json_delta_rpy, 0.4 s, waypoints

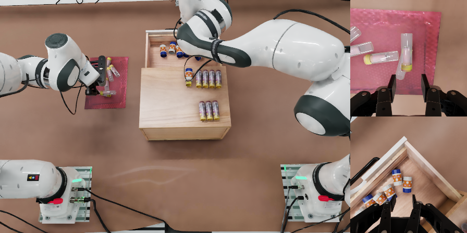R 531 -44 188, 8 -10 -99, -71 -70 1, 45. L 413 403 94, 0 -2 -100, -100 -4 0, 41. Camera -50 27 1046, 32 2 -95, -1 -100 -3

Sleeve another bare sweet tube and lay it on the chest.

{"right": {"position": {"x": -0.1, "y": -8.0, "z": -8.0}, "rotation": {"roll": 0.8, "pitch": 0.0, "yaw": -2.2}, "grip": 0.52}, "left": {"position": {"x": -0.1, "y": -0.4, "z": 0.1}, "rotation": {"roll": -0.1, "pitch": -0.2, "yaw": 0.0}}}
